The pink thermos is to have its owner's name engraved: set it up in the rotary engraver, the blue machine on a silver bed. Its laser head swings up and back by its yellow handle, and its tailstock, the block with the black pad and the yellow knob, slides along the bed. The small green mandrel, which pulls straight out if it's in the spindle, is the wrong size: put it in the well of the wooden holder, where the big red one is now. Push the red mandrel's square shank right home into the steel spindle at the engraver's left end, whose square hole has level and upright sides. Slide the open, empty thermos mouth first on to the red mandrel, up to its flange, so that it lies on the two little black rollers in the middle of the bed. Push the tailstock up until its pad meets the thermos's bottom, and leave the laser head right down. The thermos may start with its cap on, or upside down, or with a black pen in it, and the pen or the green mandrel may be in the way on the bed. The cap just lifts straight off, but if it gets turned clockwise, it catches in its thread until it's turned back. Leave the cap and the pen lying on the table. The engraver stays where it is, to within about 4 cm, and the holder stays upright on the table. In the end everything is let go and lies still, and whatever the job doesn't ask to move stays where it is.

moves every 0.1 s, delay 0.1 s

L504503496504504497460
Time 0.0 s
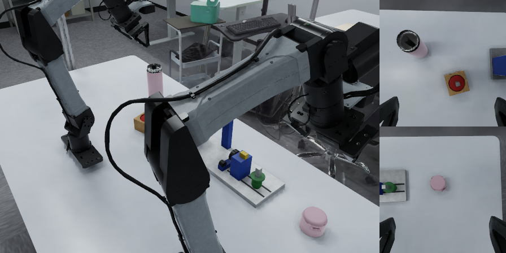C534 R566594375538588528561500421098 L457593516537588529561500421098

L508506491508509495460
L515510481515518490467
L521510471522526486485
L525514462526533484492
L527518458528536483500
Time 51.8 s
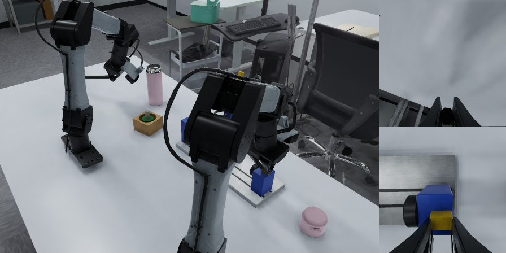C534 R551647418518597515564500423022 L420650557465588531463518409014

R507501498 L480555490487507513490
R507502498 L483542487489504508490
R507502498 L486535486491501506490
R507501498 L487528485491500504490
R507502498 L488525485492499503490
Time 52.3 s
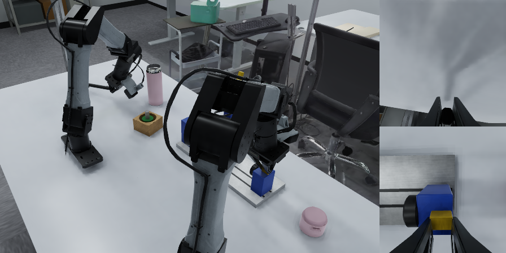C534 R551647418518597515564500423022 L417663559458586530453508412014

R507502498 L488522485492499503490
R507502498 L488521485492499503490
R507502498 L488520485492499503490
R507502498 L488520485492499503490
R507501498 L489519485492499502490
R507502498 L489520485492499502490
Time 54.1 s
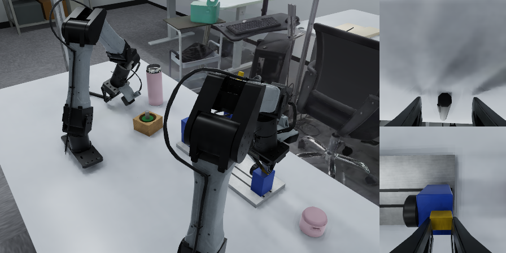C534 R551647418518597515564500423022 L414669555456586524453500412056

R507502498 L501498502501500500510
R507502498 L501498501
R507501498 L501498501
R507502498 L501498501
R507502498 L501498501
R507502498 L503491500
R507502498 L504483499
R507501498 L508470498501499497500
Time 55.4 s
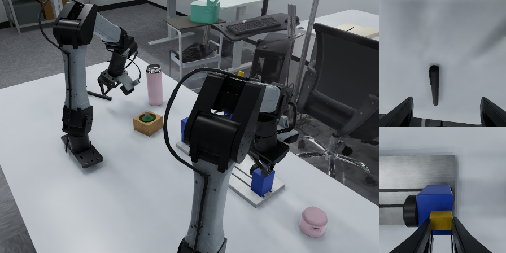C534 R551647418518597515564500423022 L417656550465591520457504410069

R507502498 L535477485501486450500
R507502498 L537483482499486446500
R507502498 L541491479496486443500
R507501498 L544492483496487441500
R507501498 L547492488496487440500
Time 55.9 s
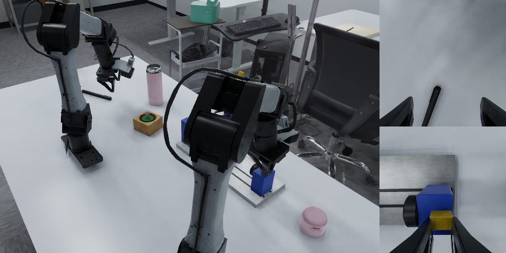C534 R551647418518597515564500423022 L427649544524594523490526404069

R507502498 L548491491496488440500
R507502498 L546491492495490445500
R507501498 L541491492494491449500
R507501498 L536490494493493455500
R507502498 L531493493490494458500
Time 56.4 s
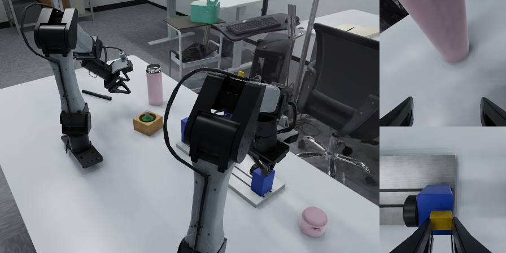C534 R551647418518597515564500423022 L440649546571561536522529407069

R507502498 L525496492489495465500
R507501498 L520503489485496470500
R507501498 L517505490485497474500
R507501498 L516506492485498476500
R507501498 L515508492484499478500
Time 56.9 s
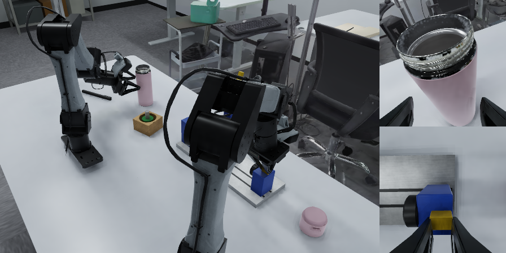C534 R551647418518597515564500423022 L446646548584531543538522410069

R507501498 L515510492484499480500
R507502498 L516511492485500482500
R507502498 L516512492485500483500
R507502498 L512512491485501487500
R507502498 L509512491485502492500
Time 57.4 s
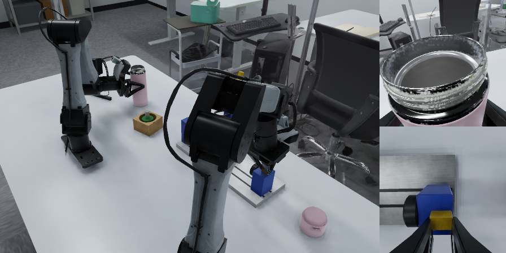C534 R551647418518597515564500423022 L450647549587515546545512411069

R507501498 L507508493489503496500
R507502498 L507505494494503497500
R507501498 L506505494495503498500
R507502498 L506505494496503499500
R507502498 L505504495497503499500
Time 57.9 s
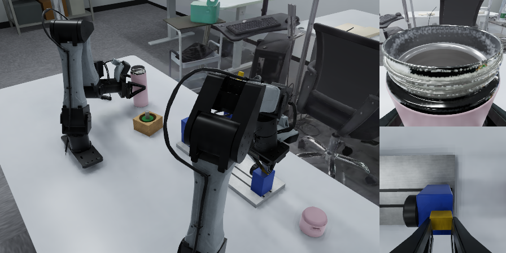C534 R551647418518597515564500423022 L451648548588515545545502411069

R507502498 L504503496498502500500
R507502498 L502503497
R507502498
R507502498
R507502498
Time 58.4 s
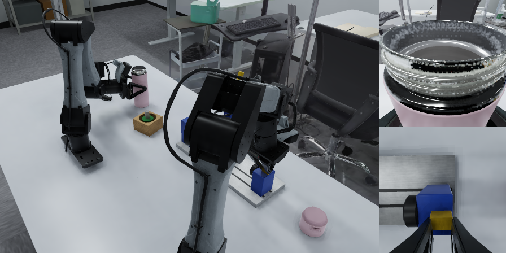C534 R551647418518597515564500423022 L452649547589516543543500410069

R507502498
R507502498 L499503500500500500519
R507501498 L498505500500501500519
R507501498 L496509501500501500509
R507502498 L494511502
R507502498 L493509504503500500500
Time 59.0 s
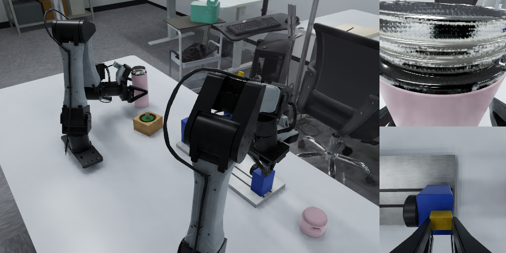C534 R551647418518597515564500423022 L452653546590517540541496409087

R507502498 L493506505504500501500
R507502498 L493501506505499501500
R507502498 L493497508505498501500
R507501498 L494497508505498501500
R507502498 L494496508505498501500
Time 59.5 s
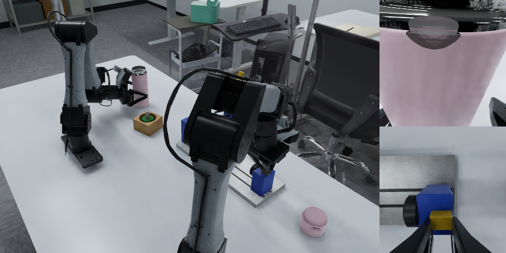C534 R551647418518597515564500423022 L452655545591517538539496408087

R507502498 L494496508505498501500
R507502498 L494496508504498500500
R507502498 L495497507504498500500
R507501498 L497498506
R507502498 L498498505
R507501498 L499497504
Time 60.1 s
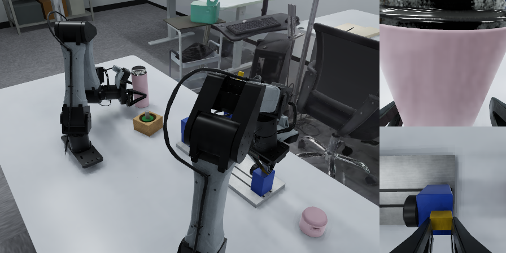C534 R551647418518597515564500423022 L451655546590516540541498409087

R507502498 L499498503
R507502498 L500499502
R507502498
R507501498
R507502498
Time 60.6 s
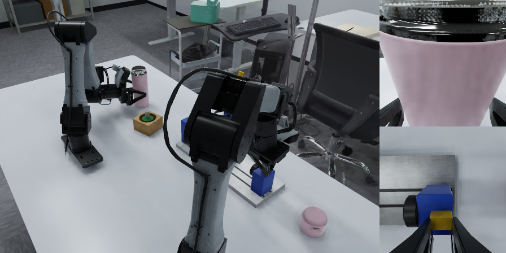C534 R551647418518597515564500423022 L451654547590515540541499409087

R507502498
R507502498500499499540 L500500500500500500460
R507502498500499499540 L500500500500500500460
R506501498500499499540 L500500500500500500460
R501500500500499499515 L500500500499500500460
R499500500500499500508 L500500500499500500460
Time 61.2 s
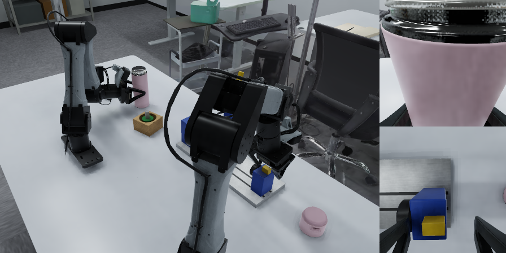C534 R553648417519597516564500423073 L451654547590515540541500409062

L500500500500500500460
hold
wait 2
R497492500 L500495500
R495485500 L500490500
R487470503505497499500 L500476500
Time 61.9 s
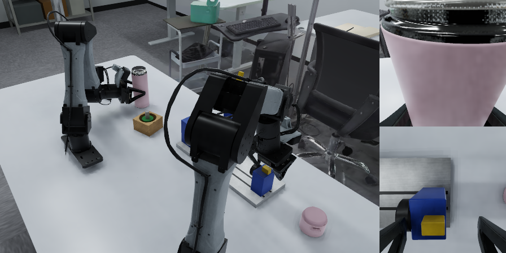C534 R552648416518597514564499423074 L451654547590516540541499409062

R482453510511495497500 L501464499
R470434518521489496500 L505451491503503500490
R460425524528483496500 L509446483503507500490
R451424526533478497500 L518450467503513499490
R445429525535474498500 L526454455503518498490
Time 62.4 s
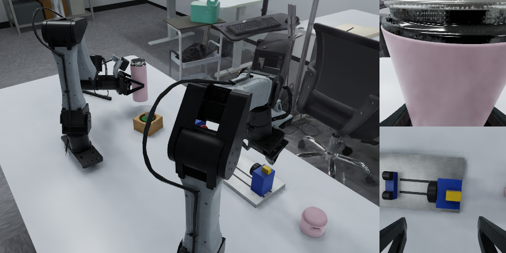C534 R542628420520590538574512434074 L451642542591521537540489409062

R439436521534471499500 L535461440501524498490
R437439520534470500500 L538466431499527497490
R436439519533469500500 L539468428500529496490
R435440517532469499500 L538469427498529495490
R439450519528472499500 L537471426496528495490
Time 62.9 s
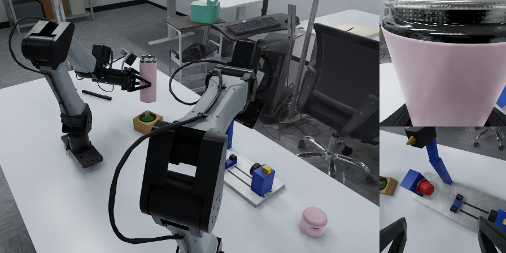C534 R522602430503559580592530475074 L466632516597523505510478403062

R444460521524475500500 L536471426494527495490
R457480524515482501500 L534473425490526496490
R466493525509487501500 L532478425486526498490
R477504523503492501500 L531480426485525499490
R484509519500495502500 L530482427484523501490
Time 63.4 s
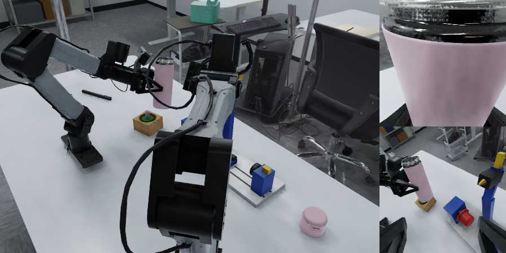C534 R508592440486539591595530502074 L480622490594517470475473407062

R489504511500497502500 L529483428483522503490
R492500504 L529484430482522505490
R493496501 L528485437483520506490
R493496500 L528481443485518504490
R493496500 L524479457489513502490
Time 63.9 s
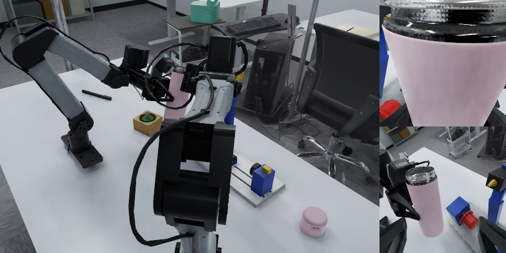C534 R507595444484540590595530504074 L494616457575509435443458429062

R493496500 L519483467490509503490
R495497500 L511486482494504502490
R497497500 L506488491496502500490
R498497500 L504488496
R498497499 L503489496
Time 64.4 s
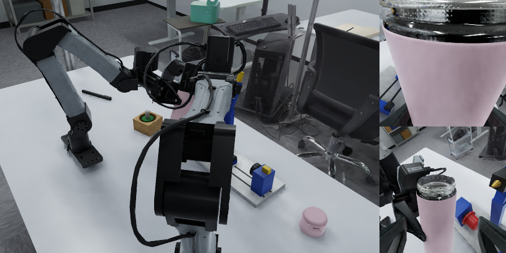C534 R505595444483539590595531505074 L498615450570507429441449437062

R498497500 L503489496
R499497500 L503489496501501496490
R500498500 L502491497501500497490
R500497499 L501494499
R500498499 L500497499
